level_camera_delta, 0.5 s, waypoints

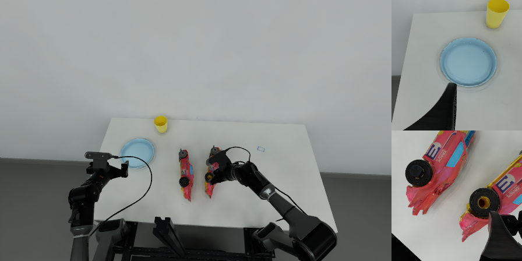R 85 832 361, -33 86 39, 81 5 59, 20. L -328 752 368, 3 63 78, 100 3 -6, 90. Camera 1023, -1 82 57, 100 1 0

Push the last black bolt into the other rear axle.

R501500500500500500488 L500497501502500497501
